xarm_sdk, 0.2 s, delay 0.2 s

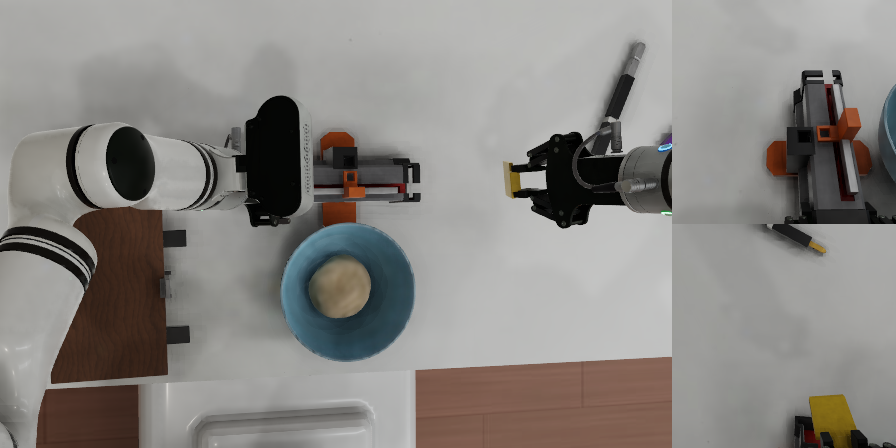R 346 -152 156, 3 28 -96, -99 -15 -8, 19. L 342 80 45, 2 -54 -84, -100 -3 0, 44. Camera 303 205 854, 0 -22 -98, 1 -98 22
right.set_servo_cartesian([346.3, -152.2, 156.3, -175.3, 15.8, -80.4])
right.set_gripper_position(273)
left.set_servo_cartesian([342.0, 79.6, 45.4, 179.8, -32.6, -88.0])
left.set_gripper_position(636)

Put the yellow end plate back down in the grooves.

right.set_servo_cartesian([347.0, -102.0, 153.8, -177.8, 26.0, -84.9])
right.set_gripper_position(0)
left.set_servo_cartesian([342.0, 79.4, 45.4, 179.8, -32.7, -87.9])
left.set_gripper_position(0)
